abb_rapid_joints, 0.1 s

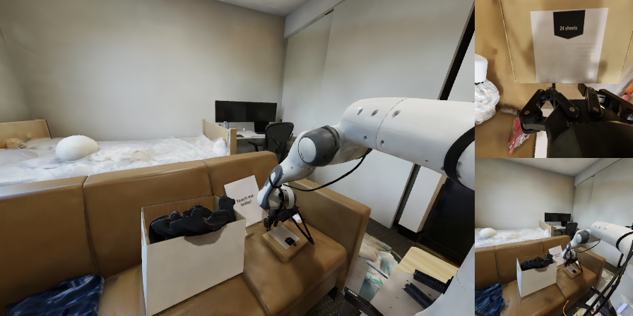R joints -13 82 -4 -74 14 159 -31, 632 -191 61, 6 1 -100, -10 100 0, 61. Camera 85 404 736, 81 -51 -29, -53 -85 1
MoveAbsJ [-12.7,82.5,-4.2,-73.7,14.5,158.6,-31.2], vmax, fine, tool0;
g_MoveTo 60.5;

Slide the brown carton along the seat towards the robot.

MoveAbsJ [-12.8,83.1,-4.2,-72.8,14.5,158.5,-31.3], vmax, fine, tool0;
g_MoveTo 60.2;
